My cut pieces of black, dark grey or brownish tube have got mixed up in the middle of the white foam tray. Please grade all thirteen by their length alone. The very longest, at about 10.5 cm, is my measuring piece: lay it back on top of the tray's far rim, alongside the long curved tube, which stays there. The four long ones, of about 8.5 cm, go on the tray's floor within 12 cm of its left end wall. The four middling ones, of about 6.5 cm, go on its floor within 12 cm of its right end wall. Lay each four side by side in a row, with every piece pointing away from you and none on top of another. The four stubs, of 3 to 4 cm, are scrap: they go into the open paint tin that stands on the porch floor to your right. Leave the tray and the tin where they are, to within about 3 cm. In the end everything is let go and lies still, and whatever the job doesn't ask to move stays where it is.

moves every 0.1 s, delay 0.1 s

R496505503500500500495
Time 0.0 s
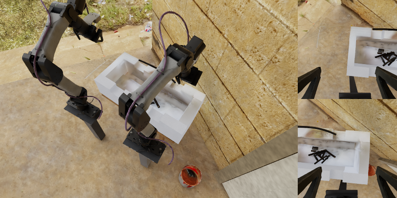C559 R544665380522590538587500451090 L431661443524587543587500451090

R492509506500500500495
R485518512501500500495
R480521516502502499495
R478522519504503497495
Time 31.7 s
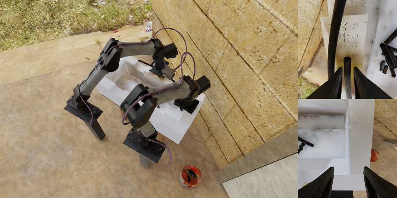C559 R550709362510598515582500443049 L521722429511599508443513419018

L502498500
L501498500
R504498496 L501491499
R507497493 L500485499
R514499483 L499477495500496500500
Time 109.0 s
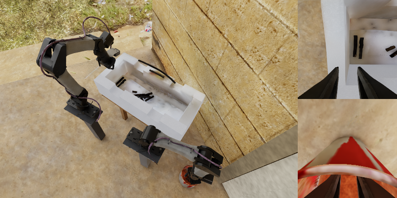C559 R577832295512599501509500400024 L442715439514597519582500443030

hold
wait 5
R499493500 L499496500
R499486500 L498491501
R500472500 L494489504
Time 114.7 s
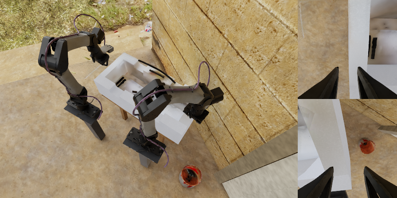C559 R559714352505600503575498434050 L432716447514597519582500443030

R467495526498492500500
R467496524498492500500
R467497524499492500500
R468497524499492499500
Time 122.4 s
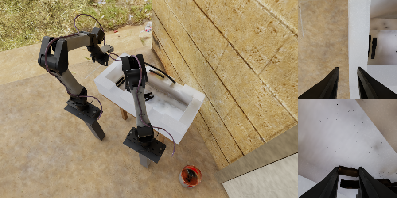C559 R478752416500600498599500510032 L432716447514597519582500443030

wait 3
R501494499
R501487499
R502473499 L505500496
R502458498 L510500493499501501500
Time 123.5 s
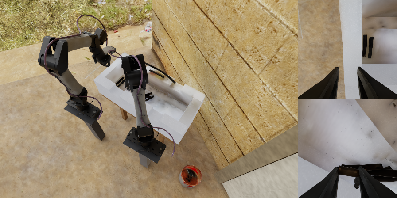C559 R479743413501600496600500510032 L436716444513598517580500439030

R526455487503508499500 L526499479494512503500
R531463480502510499500 L526498481494512503500
R534469475501511499500 L527497483494512503500
R536472475502512498500 L527498482494512503500
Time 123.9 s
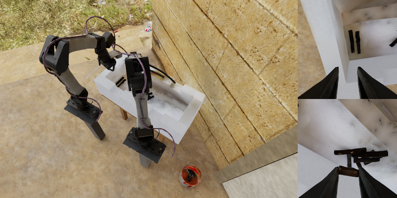C559 R486733409500600497600500502032 L444717436512599509570498429030

R536474477503512498500 L526498482493512503500
R535476477503512498500 L526498481493512503500
R536477477503512498500 L526498481493512503500
R537478476503512498500 L526498480492512503500
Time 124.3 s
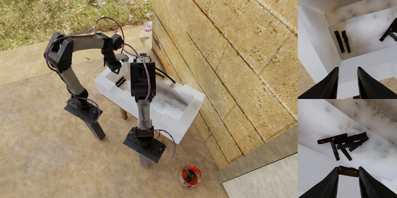C559 R498728401501600497599499489032 L452717431509600502560496420030

R536479476503512498500 L525499481492512503500
R536479476504511498500 L524499481492511502500
R536480475503511498500 L523499480492511502500
R535480475503510497500 L522499480493512502500
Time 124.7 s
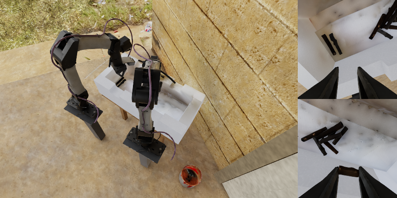C559 R509725393501600499596499473032 L460717426506600495550493414030

R535480475503509497500 L522500480493512502500
R535481474502509497500 L521501480492512502500
R534481474502508498500 L520501481492511502500
R534482473502508498500 L520501482493511502500
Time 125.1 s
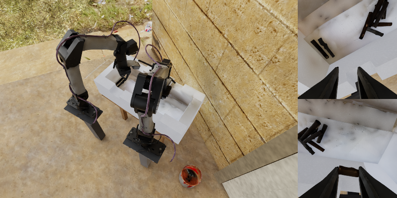C559 R521721385502600500591498459032 L466718421502599490541490409030

R534482472502508498500 L519501482493511502500
R532482472502508497500 L518502482493511502500
R532483472502508497500 L517503483493511502500
R531484470502507497500 L516504483493510503500
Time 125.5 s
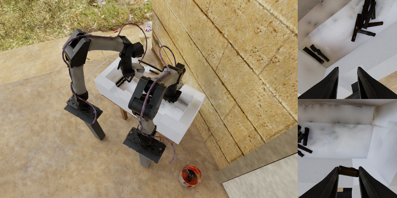C559 R532718377503600501584498446032 L472719417499599485532486406030

R530485470501507498500 L515504483493510502500
R530485469501507498500 L514506484493510502500
R529486470502507497500 L512507484493509502500
R530484471503507497500 L512508486493509502500
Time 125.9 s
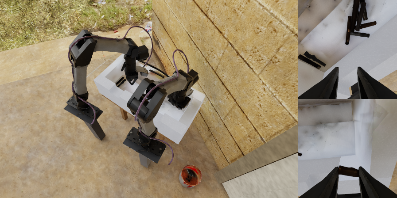C559 R542717367503600500576498435032 L476721413496598482524483404030

R530484472503507496500 L509510488494508502500
R531483471503507496500 L506513490494508502500
R532483473503507495500 L504514491494507502500
R532485472503507495500 L505515493495506501500
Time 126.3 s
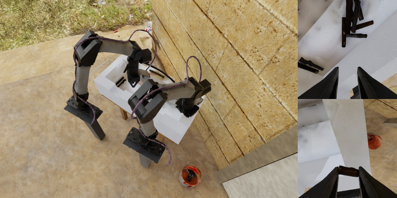C559 R551716356504600500567497426032 L478724411492597478518480404030

R532488471503507496500 L506515494496505500500
R531490472503507496500 L506514495497504499500
R531496472503507496500 L505514494497504499500
R530500473504507495500 L504515493497503499500
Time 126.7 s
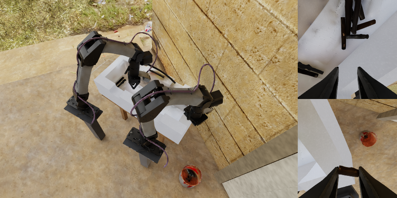C559 R559715344504600499556497417032 L478728411490597477516479404030

R530503474504507495500 L502516493497503500500
R528508474503508494500 L502516493497502500500
R526513475503508494500 L502515493497502500500
R524516475503508494500 L502513493497502500500
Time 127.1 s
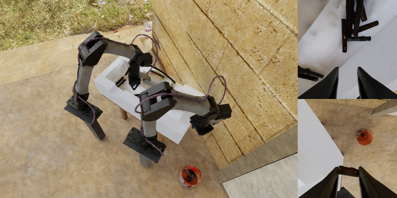C559 R566720334505600500545497411032 L478731412491597477515479403030

R519523475503508494500 L502512493497502500500
R516526476503509494500 L502511493497502500500
R516526478503509494500 L501510492497502501500
R518527477503509494500 L501509492497502501500
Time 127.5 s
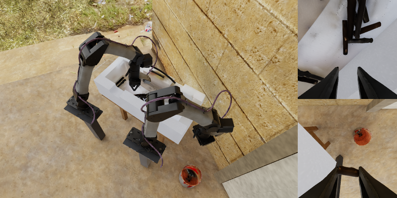C559 R568729325505600500534498406032 L479733412491597477515479403030

R519528477502510493500 L501509492497502501500
R518528477502510493500 L500508492497502501500
R518528477502510493500 L500508492497502501500
R519528476502510493500 L500507492497502501500
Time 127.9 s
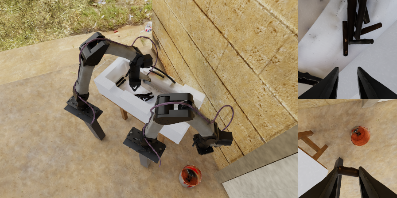C559 R569741317505600500523499403032 L479734412491597478515479403030

R519527476502509493500 L500506492497502501500
R518529477501507493500 L500506492496502501500
R518530478501505493500 L499506492496502501500
R517530479501504493500 L499505493497502501500
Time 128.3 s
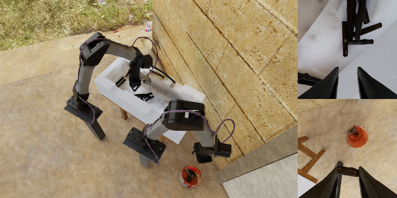C559 R571752309506600500513500401032 L479735411491597477514478403030

R517531479501502494500 L500502495
R518532480500500493500 L500500498
R520531481500498493500
R523531481500497492500
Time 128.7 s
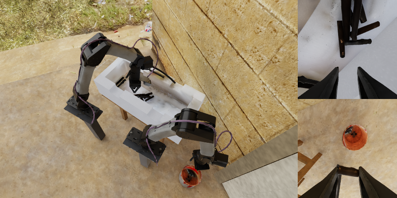C559 R570766304505600501507501400032 L479736410490596475513476404030

R525532481499497492500
R524532482499497492500
R522534485499497493500
R520534486500497493500
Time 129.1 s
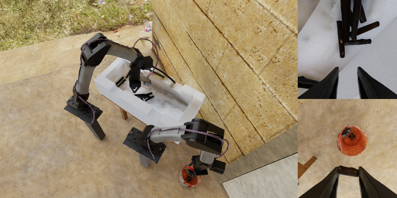C559 R572779300506600501508501400032 L479736409490596475513476404030

R520534487500498493500
R519535489500498493500
R519534491499498493500
R517531493499498494500
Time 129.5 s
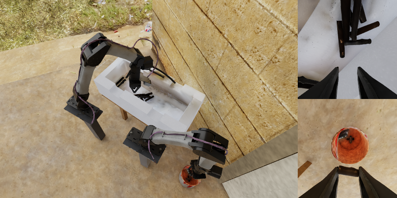C559 R573792297507600501508501400032 L479736409490596475513476404030

R516522494500498494500
R516517494500498495500
R516514494500498495500
R515513495500498495500
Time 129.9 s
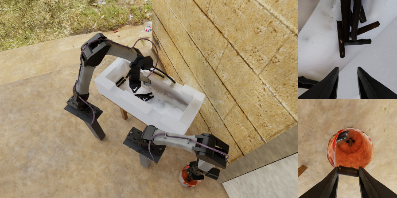C559 R573801297508600501508500400032 L479736409490596475513476404030

R511511496500498496500
R509509497500498497500
R510507496500499497500
R511507496500499496500
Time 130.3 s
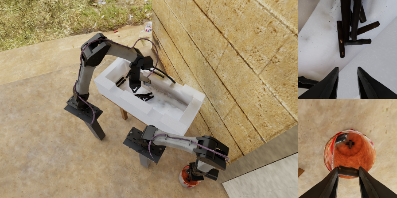C559 R574806297508600501509500400032 L479736409490596475513476404030

R511507496500499496500
R510507497500499497500
R510505497501499497500
R510501497501499497500
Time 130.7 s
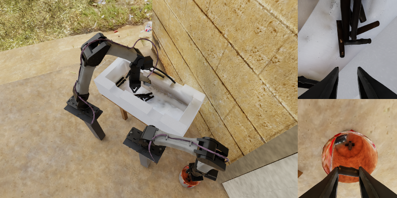C559 R574809297509600501509500400032 L479736409490596475513476404030

R510499497501499497500
R509498497501499497500
R509498497501499497500
R509498497501499497500
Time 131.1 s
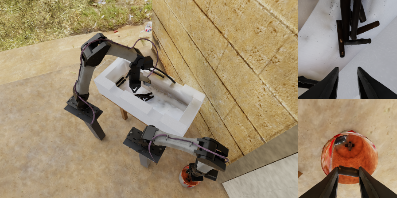C559 R574809297509600501509500400032 L479736409490596475513476404030

R508498497
R505499499
R502499500
hold
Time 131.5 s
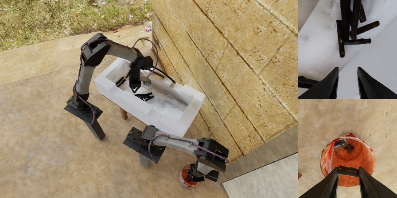C559 R576809296511599501509500400032 L479736409490596475513476404030

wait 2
R500505499 L501501500
R500510499
R500516499 L500504501
R497519500 L500505501
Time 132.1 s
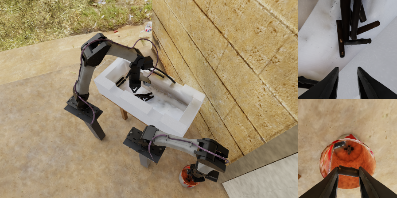C559 R577810296512599502510500400032 L479736409490596475513476404030

R497520501 L500508501
R498519500 L500511501
R499517500 L500515501
R500516500 L499517501
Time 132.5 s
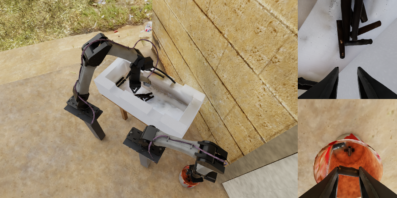C559 R576816296512599502510501400032 L479737409490596474513476404030

R499515500 L498518501
R499515500 L498518501
R499515500 L498517501
R498514500 L498516501
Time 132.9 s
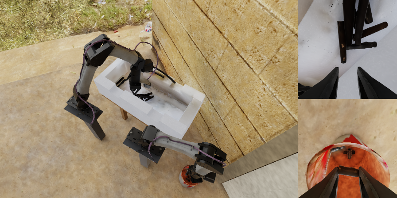C559 R576821296512599502510500400032 L478742409489596474513476404030

R498513500 L499515502
R498512500 L499515502
R498512500 L499514501
R499511500 L498514500
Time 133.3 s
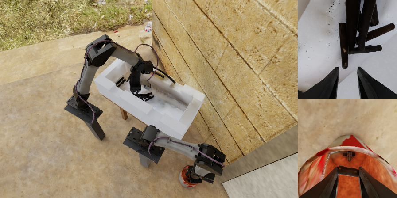C559 R576825296512599502510500400032 L479745409489596474513476404030

R498510501 L498513499
R498510501 L498512499
R498509501 L498511499
R498508501 L498510499
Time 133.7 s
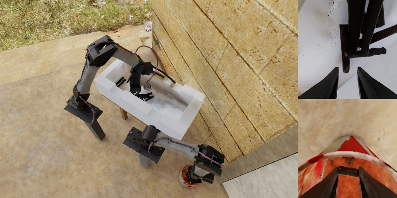C559 R577828296512599501510500400032 L479748409490596474513476404030

R497507501 L498509498
R497506501 L498509498
R498506501 L498508498
R498505501 L498508498
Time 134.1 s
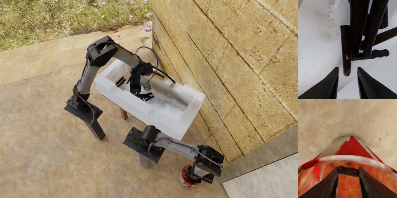C559 R577830296512599502510500400032 L479749409490596475513476404030

R498504501 L498507498
R497504501 L497506498
R497503501 L497506498
R497503501 L497505498
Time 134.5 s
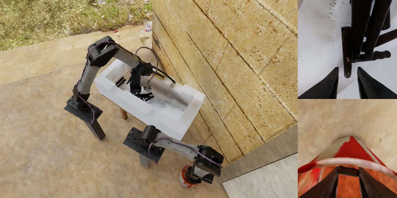C559 R577830296512599501510500400032 L479750409490596475513476404030

R497502501499500501514 L497505498500500500495
R497502501499500501511 L498504499500500500495
R497502501499500501506 L498503499500500500495
R497502500 L498502498499500500495
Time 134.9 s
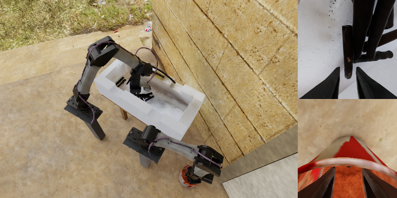C559 R576830296512599501510500400044 L478750410490596476512477404026

R498501499 L498502498499500500495
L499502497499500500495
L499502496498500500495
L499502496498500500495
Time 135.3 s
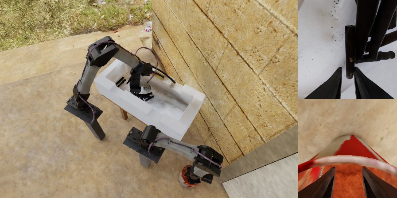C559 R576831296512599501510500400044 L478751410490597476513478403019

L499501496498500500495
L499501496498500500495
L499501497499500500495
L499501498499500501495
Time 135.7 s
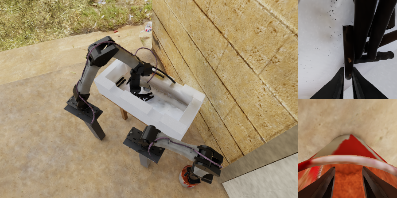C559 R576831295511599501510499400044 L478751410491596475513476404012

L499501499500501501495
L499501499500501501495
L499501499500500501495
L499501499500500501508
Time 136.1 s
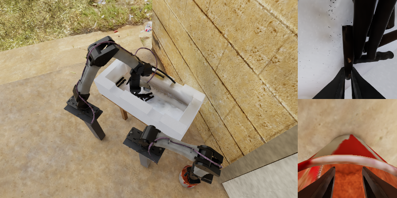C559 R576831295511599501510499400044 L478751409491596475513476404009

hold
hold
hold
R501493500501500500495 L499494501
R500486500501500500495 L499487502
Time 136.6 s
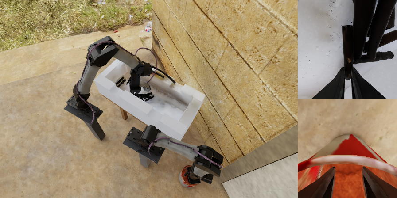C559 R576831295511599501510499400043 L478751409491596475513476404010

R500467500501500500495 L498473503501496501500
R507447498500500498495 L496460504502491502500
R518436494499499496495 L497457508504487501500
R525436491498500494495 L500456512507485499500
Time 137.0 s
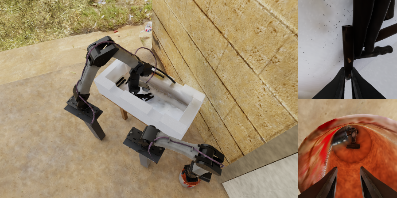C559 R571823297507600502510501400036 L476748408487595473517475405010

R519442494499500496495 L500462514507485499500
R507461498500500499495 L500471513506487499500
R501463501 L496475515506487500500
R499460501 L495475517507486499500
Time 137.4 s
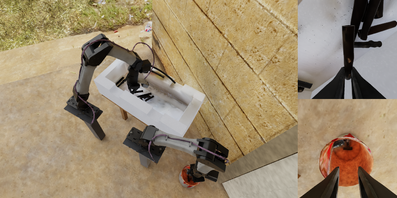C559 R576808295512599500510499400030 L475742409489596474528478406010

R500450501 L493473518508486499500
R507457498 L494476516507488499500
R508457499500500498514 L492479515506488499500
R502457503500500499514 L490481515506488500500
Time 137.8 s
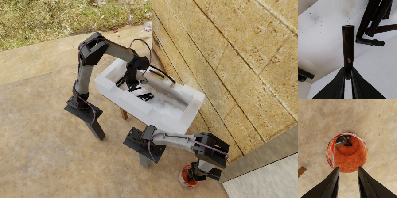C559 R576796295512599500510499400032 L473738412490597477538482409010

R496452507501500501508 L488481516507487500500
R501459505 L492481515507489499500
R504459507 L493482515507490498500
R500458511 L492483515507489499500
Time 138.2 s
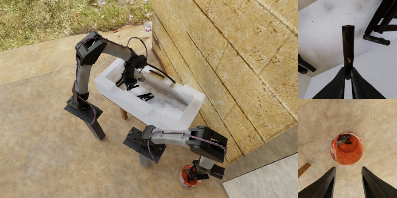C559 R576784295513599500510499400042 L470737413490597478547485413010

R495453515501499502500 L490484516507488499500
R498461512 L493484516507490498500
R498461513501496500500 L494484516507490498500
R494462516501494501500 L495485516507490498500
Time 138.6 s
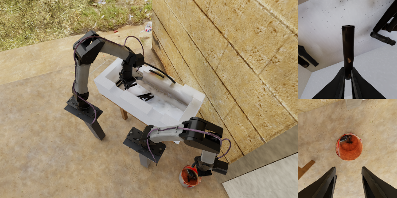C559 R577772298513599500511499401042 L467737415489597479555488417010

R490456521501491501500 L493486517507489498500
R496462517501491500500 L495486516507491497500
R496463519501489500500 L496486516508491497500
R493464522502488501500 L497486517508491497500
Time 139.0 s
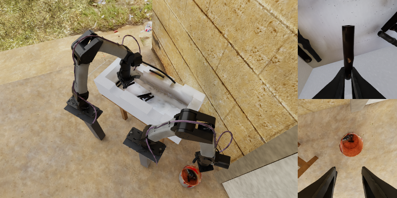C559 R576761302514599501517498402042 L464736416489597479561490422010

R491459527502485501500 L496487518509490497500
R493465523502488500500 L497487518508491497500
R492466524502488500500 L497487517508492497500
R488467527503487501500 L498487518508492497500
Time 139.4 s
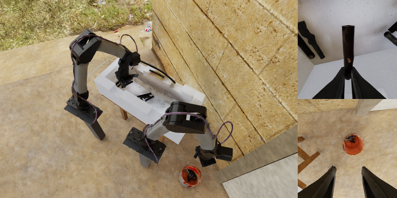C559 R576751308515599502528497404042 L461736418489597480567492426010

R487462532503485501500 L497487518509491497500
R490467526503488501500 L498487517508492497500
R490467526503487501500 L499488517508493497500
R490466526503487501500 L499488517508493497500
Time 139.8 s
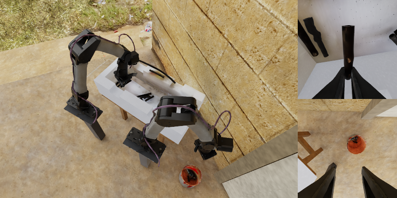C559 R574742315514599504539498408042 L460736419489598481571494430010

R493458530502485500500 L498489517509492497500
R498462525502488498500 L498489516508493497500
R497463525503488498500 L499489516508493497500
R491464527503487499500 L500489517508493496500
